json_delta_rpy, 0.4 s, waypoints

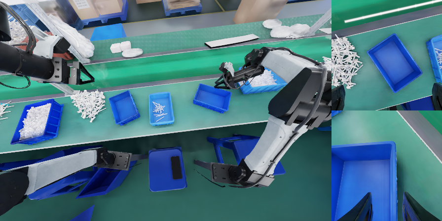R 465 -252 87, 8 68 -73, 95 -28 -15, 36. L 274 347 310, 46 -3 -89, -2 -100 2, 98. Camera 57 -7 562, 41 9 -91, 10 -99 -5

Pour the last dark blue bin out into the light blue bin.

{"right": {"position": {"x": -27.1, "y": -16.8, "z": 74.6}, "rotation": {"roll": -1.1, "pitch": 3.6, "yaw": -15.7}, "grip": 0.97}, "left": {"position": {"x": -0.1, "y": -0.3, "z": 0.2}, "rotation": {"roll": 0.1, "pitch": -0.3, "yaw": -0.1}, "grip": 1.00}}
